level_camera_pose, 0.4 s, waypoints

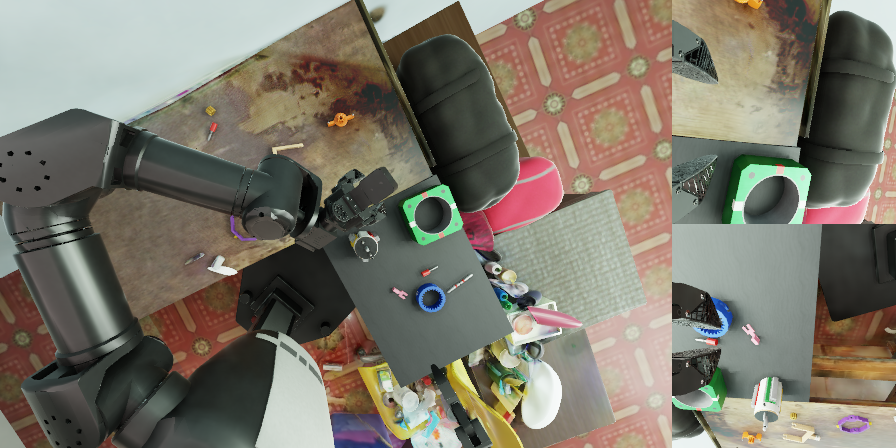R 244 638 -428, -32 76 56, -38 -64 67, 18. L 89 679 8, 48 84 25, 57 -8 -82, 72. Camera 819, 0 99 -11, 100 0 0
R561660143468576556462436567018 L522670252548584525557492418072

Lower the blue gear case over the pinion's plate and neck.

R561659143468577556462436566018 L545674229567575502512493401072
